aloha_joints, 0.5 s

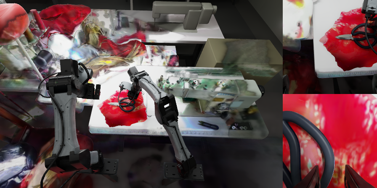R joints 32 144 131 -65 -14 -42, 433 90 49, 5 32 -95, 97 -23 -2, 31. L joints 12 76 99 -84 6 12, 271 269 315, 49 0 -87, -2 -100 -1, 98. Camera -134 5 917, 56 2 -83, 5 -100 2
[0.209, 1.325, 1.725, -1.468, 0.106, 0.207, 1.00, 0.561, 2.508, 2.293, -1.132, -0.242, -0.741, 0.31]

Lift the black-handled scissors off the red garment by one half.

[0.209, 1.325, 1.725, -1.468, 0.106, 0.207, 1.00, 0.569, 2.517, 2.278, -1.094, -0.248, -0.726, 0.31]
